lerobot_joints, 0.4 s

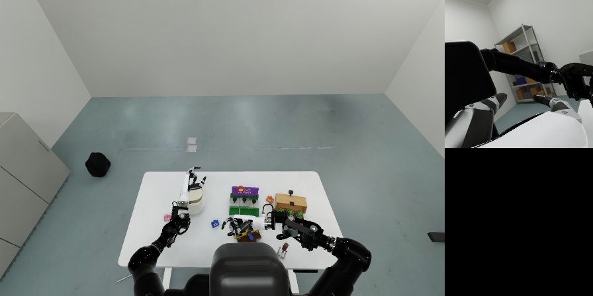R joints 62 -42 20 106 -9 20 -10, 277 27 248, -49 83 27, 76 56 -35, 35, tips -25 132 202, -32 183 214, -39 127 163, -60 130 156, -81 134 150. L joints -42 20 -39 -64 45 34 -24, 576 139 252, 41 -86 30, 79 50 37, 50, tips 28 107 189, 29 190 199, 37 127 148, 58 132 141, 79 136 135. Camera -72 22 1126, 69 1 -73, -2 -100 -3
{"right_j1.pos": 62.5, "right_j2.pos": -42.4, "right_j3.pos": 19.6, "right_j4.pos": 106.0, "right_j5.pos": -8.7, "right_j6.pos": 20.4, "right_j7.pos": -9.9, "right_grip.pos": 38, "right_thumb_x.pos": -25.2, "right_thumb_y.pos": 131.9, "right_thumb_z.pos": 202.0, "right_index_x.pos": -31.8, "right_index_y.pos": 182.7, "right_index_z.pos": 213.8, "right_middle_x.pos": -38.9, "right_middle_y.pos": 127.5, "right_middle_z.pos": 163.0, "right_ring_x.pos": -60.2, "right_ring_y.pos": 130.2, "right_ring_z.pos": 156.0, "right_little_x.pos": -81.5, "right_little_y.pos": 133.7, "right_little_z.pos": 150.1, "left_j1.pos": -42.2, "left_j2.pos": 20.2, "left_j3.pos": -39.1, "left_j4.pos": -64.5, "left_j5.pos": 44.6, "left_j6.pos": 34.0, "left_j7.pos": -24.3, "left_grip.pos": 55, "left_thumb_x.pos": 27.9, "left_thumb_y.pos": 106.7, "left_thumb_z.pos": 189.3, "left_index_x.pos": 28.9, "left_index_y.pos": 190.3, "left_index_z.pos": 198.9, "left_middle_x.pos": 36.9, "left_middle_y.pos": 126.9, "left_middle_z.pos": 148.1, "left_ring_x.pos": 58.4, "left_ring_y.pos": 131.9, "left_ring_z.pos": 141.4, "left_little_x.pos": 79.5, "left_little_y.pos": 135.9, "left_little_z.pos": 134.8}

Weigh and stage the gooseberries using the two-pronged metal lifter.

{"right_j1.pos": 39.6, "right_j2.pos": -41.6, "right_j3.pos": 25.0, "right_j4.pos": 111.1, "right_j5.pos": 10.8, "right_j6.pos": 21.5, "right_j7.pos": -12.7, "right_grip.pos": 43, "right_thumb_x.pos": -25.2, "right_thumb_y.pos": 132.3, "right_thumb_z.pos": 201.8, "right_index_x.pos": -31.9, "right_index_y.pos": 181.9, "right_index_z.pos": 213.9, "right_middle_x.pos": -38.9, "right_middle_y.pos": 127.5, "right_middle_z.pos": 163.0, "right_ring_x.pos": -60.2, "right_ring_y.pos": 130.2, "right_ring_z.pos": 156.0, "right_little_x.pos": -81.5, "right_little_y.pos": 133.7, "right_little_z.pos": 150.0, "left_j1.pos": -42.2, "left_j2.pos": 20.2, "left_j3.pos": -39.1, "left_j4.pos": -64.5, "left_j5.pos": 44.6, "left_j6.pos": 34.0, "left_j7.pos": -24.3, "left_grip.pos": 59, "left_thumb_x.pos": 27.9, "left_thumb_y.pos": 106.9, "left_thumb_z.pos": 189.3, "left_index_x.pos": 29.0, "left_index_y.pos": 189.5, "left_index_z.pos": 199.0, "left_middle_x.pos": 36.9, "left_middle_y.pos": 126.9, "left_middle_z.pos": 148.1, "left_ring_x.pos": 58.4, "left_ring_y.pos": 131.9, "left_ring_z.pos": 141.4, "left_little_x.pos": 79.5, "left_little_y.pos": 135.9, "left_little_z.pos": 134.8}
